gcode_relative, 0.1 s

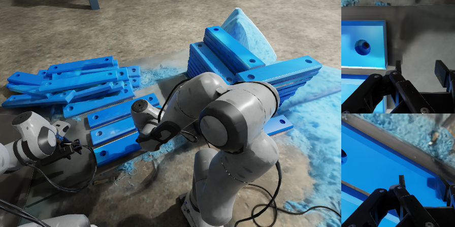R 380 -100 97, 14 -1 -99, -62 78 -9, 47. L 381 278 127, 2 -10 -100, -15 98 -10, 51. Camera -129 -79 944, 59 -19 -78, -30 -95 0

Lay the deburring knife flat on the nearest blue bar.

T1 G91 G1 X-6.5 Y13.6 Z-0.9 A-0.2 B0.3 C2.7 S46.7
T2 G91 G1 X-1.4 Y8.4 Z2.9 A0.4 B0.3 C0.2 S51.7
